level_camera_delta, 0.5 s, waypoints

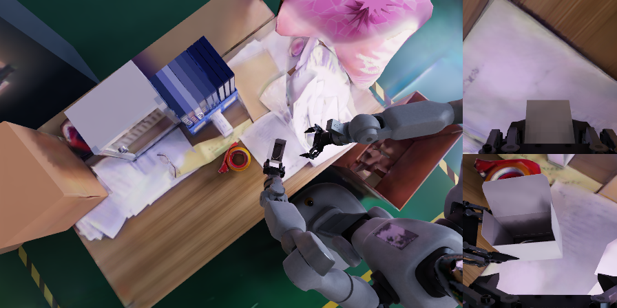R 282 1189 142, -51 86 -6, 25 21 94, 102. L 184 1312 82, 13 83 55, -97 0 24, 48. Camera 1390, -1 100 8, 100 1 0

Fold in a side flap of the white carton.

R453505496494496493500 L509539514500500500495
